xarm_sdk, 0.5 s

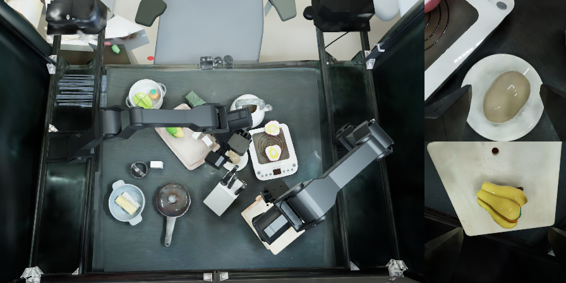R -248 -182 200, -25 -9 -96, 39 -92 -2, 73. L -34 -69 58, -38 -37 -85, -77 64 7, 59. Camera -189 17 1000, 21 -1 -98, -5 -100 0
right.set_servo_cartesian([-248.2, -182.3, 200.4, -179.1, 15.5, 23.3])
right.set_gripper_position(722)
left.set_servo_cartesian([-33.6, -69.4, 57.9, 175.3, -31.8, -127.3])
left.set_gripper_position(586)

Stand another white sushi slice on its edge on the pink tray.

right.set_gripper_position(734)
left.set_servo_cartesian([-34.3, -68.8, 66.8, 175.2, -31.8, -127.3])
left.set_gripper_position(597)
